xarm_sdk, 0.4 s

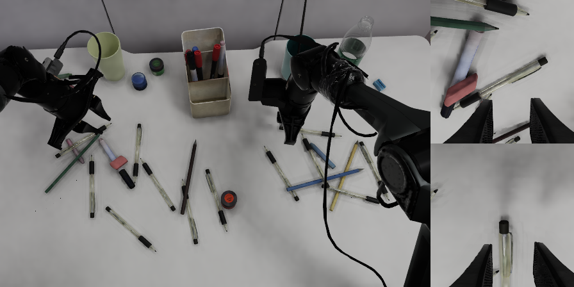R 402 -169 58, 9 3 -100, 98 -19 8, 25. L 384 220 99, 1 -38 -92, 86 -48 20, 25. Camera 18 0 838, 39 -2 -92, -4 -100 0
right.set_servo_cartesian([402.5, -168.9, 58.4, 175.4, -2.7, 79.5])
right.set_gripper_position(212)
left.set_servo_cartesian([384.2, 219.6, 98.6, 167.7, 18.9, 56.8])
left.set_gripper_position(214)

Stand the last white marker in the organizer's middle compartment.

right.set_servo_cartesian([402.5, -168.8, 58.4, 175.4, -2.7, 79.5])
right.set_gripper_position(213)
left.set_servo_cartesian([378.4, 227.6, 76.5, 171.5, 12.3, 46.4])
left.set_gripper_position(213)
